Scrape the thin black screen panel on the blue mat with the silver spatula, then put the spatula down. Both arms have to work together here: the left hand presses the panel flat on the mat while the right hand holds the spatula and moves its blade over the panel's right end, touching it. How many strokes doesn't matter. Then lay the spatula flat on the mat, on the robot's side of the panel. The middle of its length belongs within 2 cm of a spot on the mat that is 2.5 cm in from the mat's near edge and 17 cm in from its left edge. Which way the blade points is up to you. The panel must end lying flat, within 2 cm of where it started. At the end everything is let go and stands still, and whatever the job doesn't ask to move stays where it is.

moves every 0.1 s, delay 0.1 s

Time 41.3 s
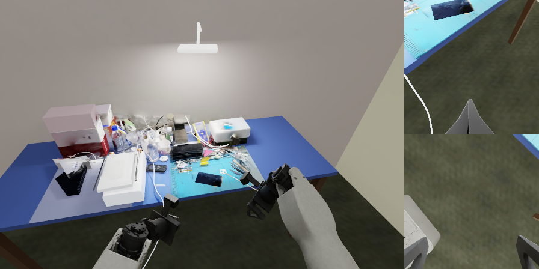C535 R546666361473594520562501579090e578648248 L475666348542565564584500446000e424651211 E500536

B520500500
B520500500
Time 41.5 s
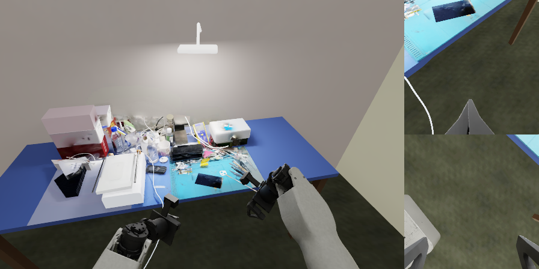C535 R546666361473594520562501579090e578648248 L475666348542565564584500446000e424651211 E500536

B520500500
B520500500
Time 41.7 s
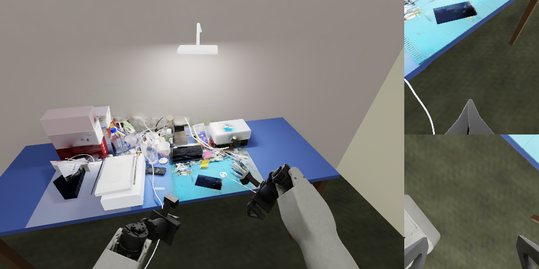C535 R546666361473594520562501579090e578648248 L475666348542565564584500446000e424651211 E500536

B520500500
B520500500
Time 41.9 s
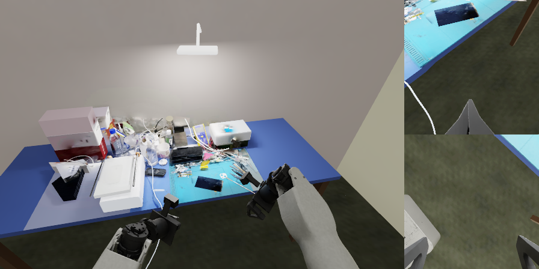C535 R546666361473594520562501579090e578648248 L475666348542565564584500446000e424651211 E500536

B520500500
B520500500
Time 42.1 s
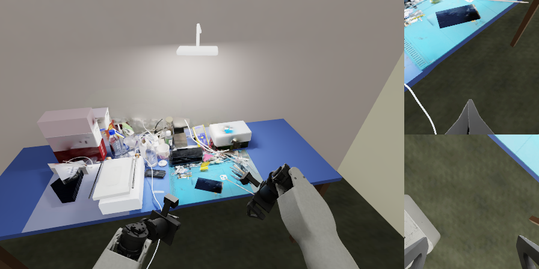C535 R546666361473594520562501579090e578648248 L475666348542565564584500446000e424651211 E500536

B520500500
B520500500
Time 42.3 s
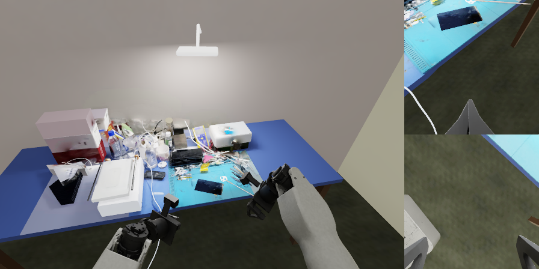C535 R546666361473594520562501579090e578648248 L475666348542565564584500446000e424651211 E500536

B520500500
B520500500
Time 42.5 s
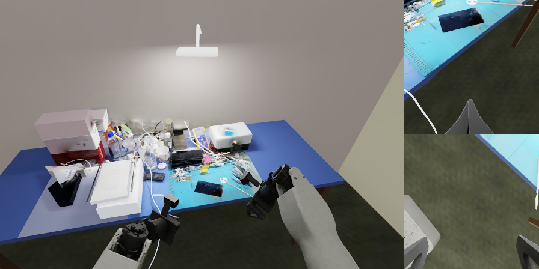C535 R546666361473594520562501579090e578648248 L475666348542565564584500446000e424651211 E500536

B520500500
B520500500
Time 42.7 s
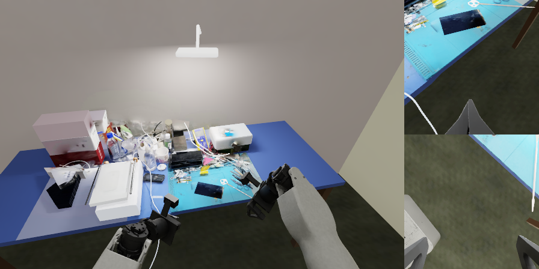C535 R546666361473594520562501579090e578648248 L475666348542565564584500446000e424651211 E500536

B520500500
B520500500
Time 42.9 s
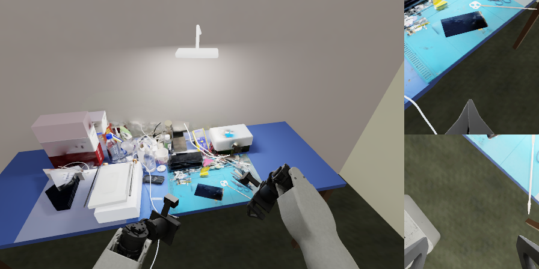C535 R546666361473594520562501579090e578648248 L475666348542565564584500446000e424651211 E500536

B520500500
B520500500
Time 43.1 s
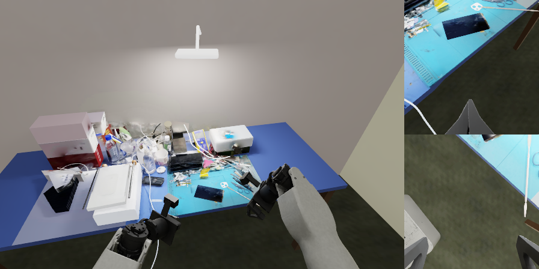C535 R546666361473594520562501579090e578648248 L475666348542565564584500446000e424651211 E500536

B520500500
B520500500
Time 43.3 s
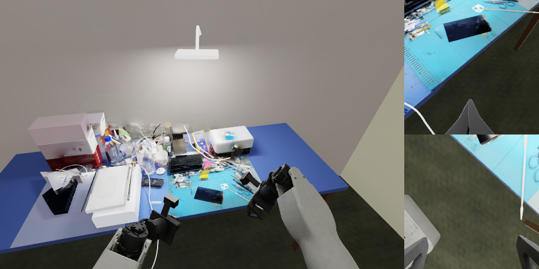C535 R546666361473594520562501579090e578648248 L475666348542565564584500446000e424651211 E500536

B520500500
B520500500
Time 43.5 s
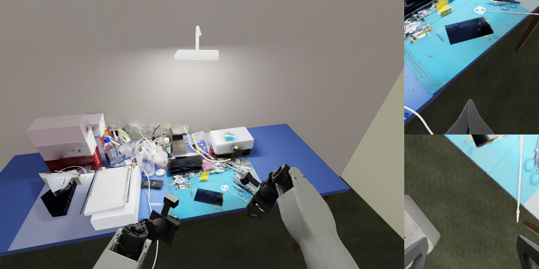C535 R546666361473594520562501579090e578648248 L475666348542565564584500446000e424651211 E500536

B520500500
B520500500
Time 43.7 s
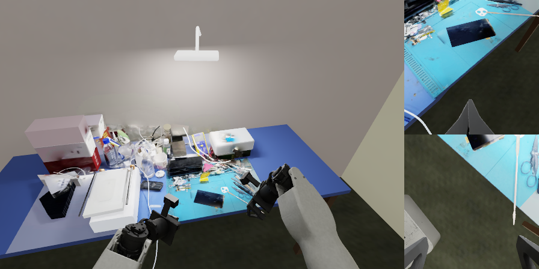C535 R546666361473594520562501579090e578648248 L475666348542565564584500446000e424651211 E500536

B520500500
B520500500
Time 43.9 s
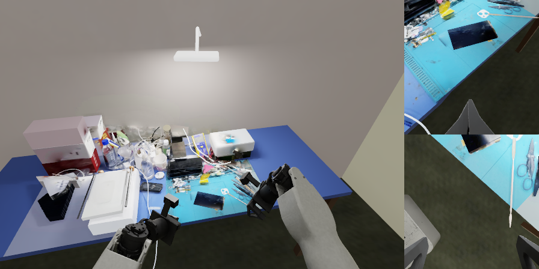C535 R546666361473594520562501579090e578648248 L475666348542565564584500446000e424651211 E500536

B520500500
B520500500
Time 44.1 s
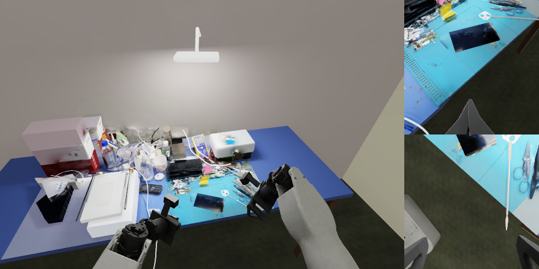C535 R546666361473594520562501579090e578648248 L475666348542565564584500446000e424651211 E500536

B520500500
B520500500
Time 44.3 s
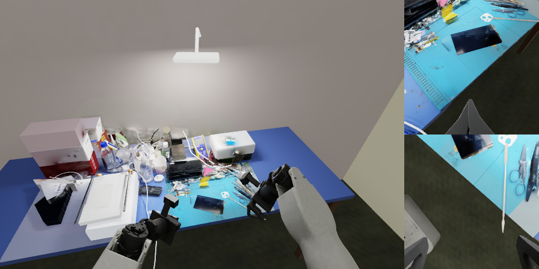C535 R546666361473594520562501579090e578648248 L475666348542565564584500446000e424651211 E500536

B520500500
B521500500
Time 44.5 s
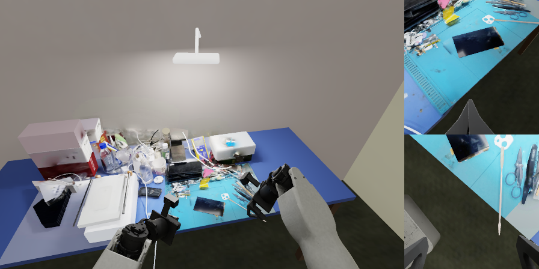C535 R546666361473594520562501579090e578648248 L475666348542565564584500446000e424651211 E500536

B521500500
B520500500
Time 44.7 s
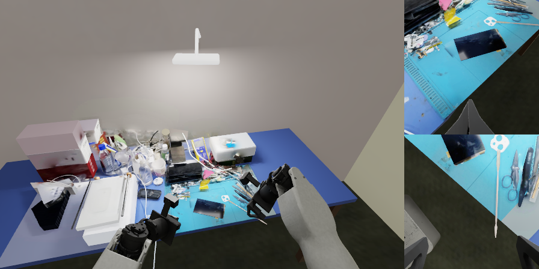C535 R546666361473594520562501579090e578648248 L475666348542565564584500446000e424651211 E500536

B520500500
B520500500
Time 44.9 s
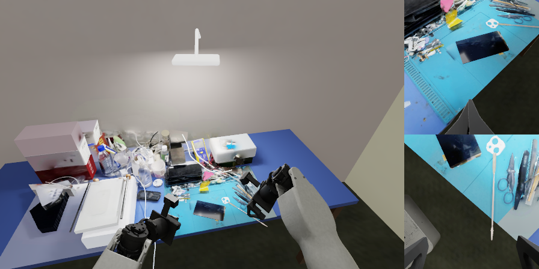C535 R546666361473594520562501579090e578648248 L475666348542565564584500446000e424651211 E500536

B520500500
B520500500
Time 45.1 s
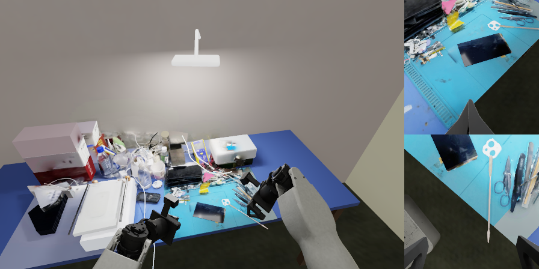C535 R546666361473594520562501579090e578648248 L475666348542565564584500446000e424651211 E500536

B520500500
B520500500
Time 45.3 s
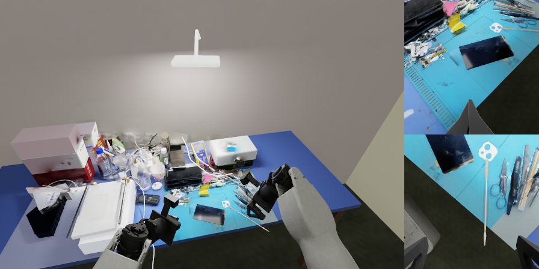C535 R546666361473594520562501579090e578648248 L475666348542565564584500446000e424651211 E500536

B515500500
B510500500
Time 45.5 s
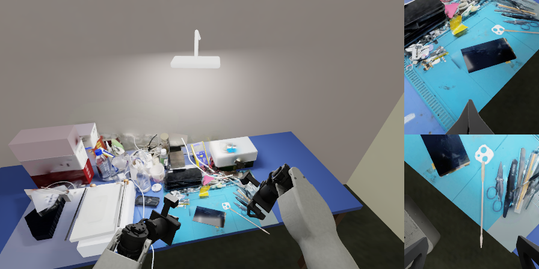C535 R546666361473594520562501579090e578648248 L475666348542565564584500446000e424651210 E500536

B506500500
hold
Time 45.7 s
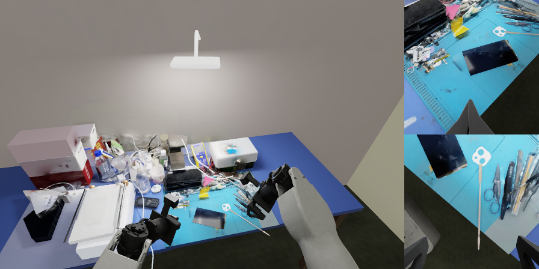C535 R546666361473594520562501579090e578648248 L475666348542565564584500446000e424651211 E500536

hold
hold
